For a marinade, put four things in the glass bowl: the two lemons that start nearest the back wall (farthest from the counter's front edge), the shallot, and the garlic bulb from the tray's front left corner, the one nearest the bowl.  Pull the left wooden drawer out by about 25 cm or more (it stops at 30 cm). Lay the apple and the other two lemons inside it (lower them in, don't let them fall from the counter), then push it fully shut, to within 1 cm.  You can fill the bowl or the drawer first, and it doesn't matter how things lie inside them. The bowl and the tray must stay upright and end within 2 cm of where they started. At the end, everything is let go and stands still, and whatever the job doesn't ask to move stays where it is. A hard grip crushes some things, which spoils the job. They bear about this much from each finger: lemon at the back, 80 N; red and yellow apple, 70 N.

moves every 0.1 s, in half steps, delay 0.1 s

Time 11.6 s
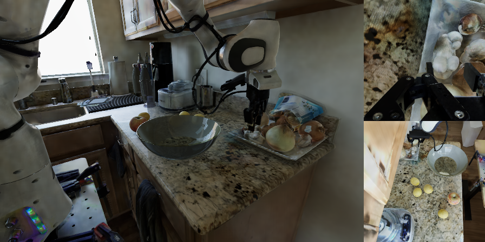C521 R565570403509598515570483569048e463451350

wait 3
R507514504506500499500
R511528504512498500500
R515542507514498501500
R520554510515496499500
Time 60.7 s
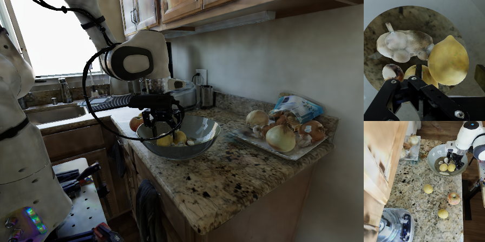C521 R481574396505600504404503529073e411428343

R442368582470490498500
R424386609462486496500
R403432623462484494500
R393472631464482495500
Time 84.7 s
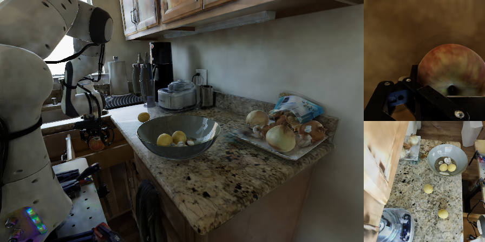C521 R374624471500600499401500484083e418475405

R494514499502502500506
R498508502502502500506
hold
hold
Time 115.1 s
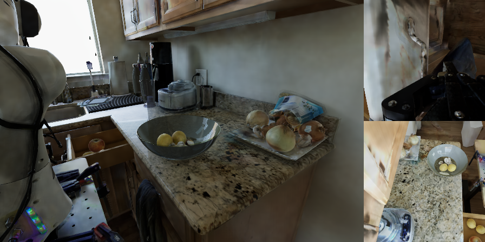C521 R340624435549581532431558456000e368470391

R546500526
R563500533
R574502538495500505500
R596500551495498505500
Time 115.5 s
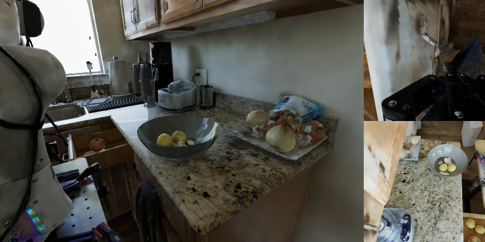C521 R346624440550580533432560458000e371470393

R613496558493498505500
R622492562493498503500
R624488561493498503500
R622484560494496501500
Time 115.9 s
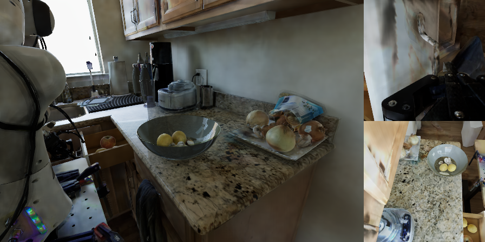C521 R361626451550581532431559459000e377471396

R619482557493496503500
R615480557493496503500
R615480557493496503500
R614480559496496501500
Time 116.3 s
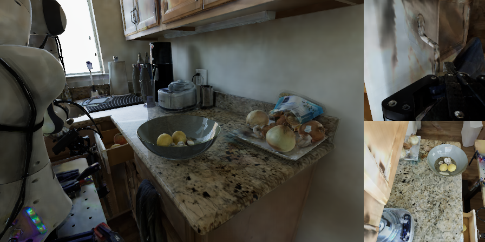C521 R377626460549581531430558458000e384471399

R616480561496496501500
R610480560496496501500
R602482558496496501500
R586484550496494501500
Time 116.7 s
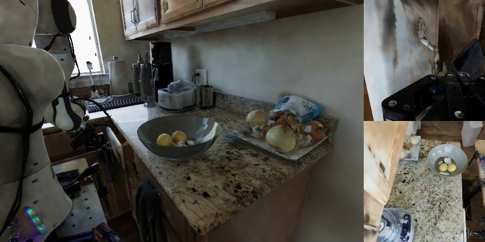C521 R392625468550581531430558458000e391471402

R569486543496494501500
R550488533496494501500
R536490526495494503500
R521492517497494504500
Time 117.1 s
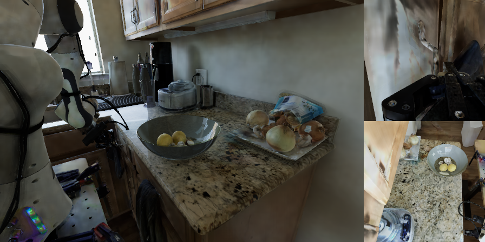C521 R401624473550581531431559458000e395471403

R512494513497494504500
R508496510497496504500
R507496508497496504500
R507496508497496504500
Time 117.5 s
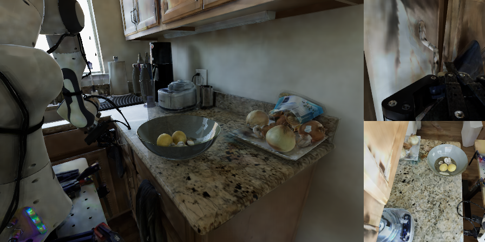C521 R402624474550581531431559458000e396471403

R507496508497496504500
R505496507497496504500
R505496505
R504496503
R502496502
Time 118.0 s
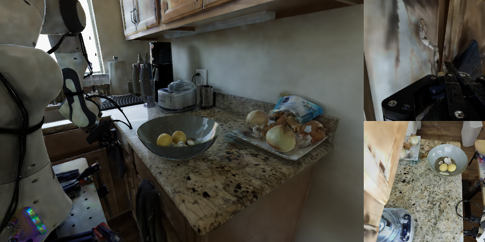C521 R402624475548582531431557456000e397471403

R502494500
R502494500
R502494500
R502494500
R502494500
R502494500
R502494500
R502494500
R480484488
R460472475
R432436455
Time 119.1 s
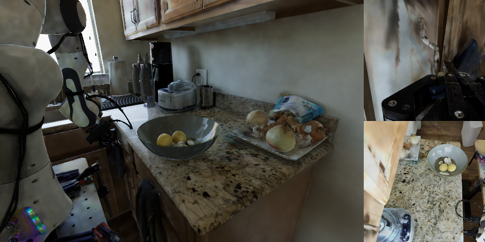C521 R402623475548582532431557456000e397469402

R408406432
R403384415496502499540
R412374410495502497540
R437388418495504497540
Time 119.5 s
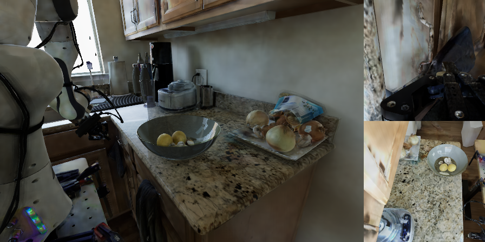C521 R391610473547582534431558456008e395461396

R459406424495504497540
R479448436492504498540
R489482445492504498540
R493504454492504498540
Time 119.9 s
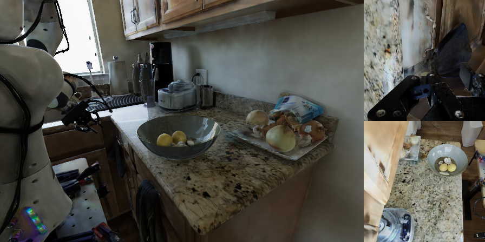C521 R384595468547581534432559457042e395450387

R492516460492504500540
R489518463492504500534
R489516465492504500526
R489514473494504501517
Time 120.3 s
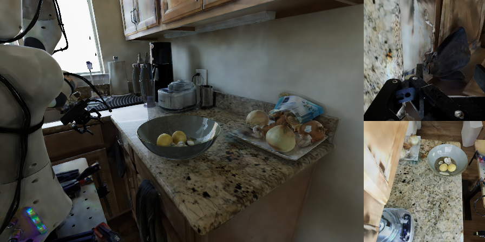C521 R385595465548582532431558456080e395449385

R492508482496502499509
R495504493
hold
hold
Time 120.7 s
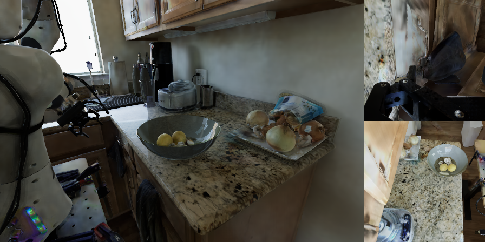C521 R384596462548582530431557456089e395449385

hold
R499502504
R499502504
R499502504
R499502504
R499502504
R499502504
R499502504
R499502504
R499502504
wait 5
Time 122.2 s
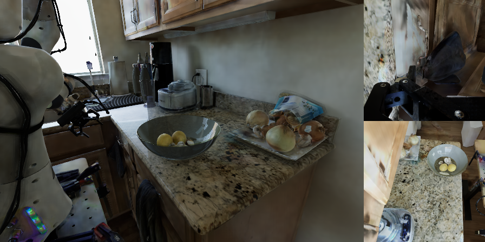C521 R384596463548582530431557456089e394449385

hold
hold
hold
hold
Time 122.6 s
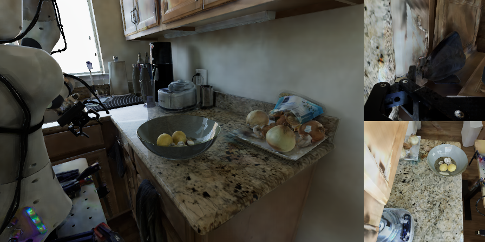C521 R384596463548582530431557456089e394449386

done
